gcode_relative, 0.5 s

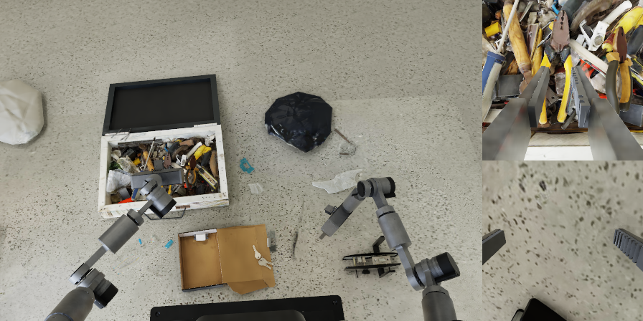R 441 -317 44, -6 15 -99, 69 -71 -16, 91. L 647 265 152, 56 2 -83, 6 -100 1, 19. Camera 15 8 1428, 46 -1 -89, -5 -100 -1

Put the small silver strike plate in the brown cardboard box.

T1 G91 G1 X-14.0 Y158.4 Z-0.4 A8.1 B-16.0 C31.6 S92.0
T2 G91 G1 X0.0 Y0.0 Z0.0 A0.0 B0.0 C0.0 S18.0
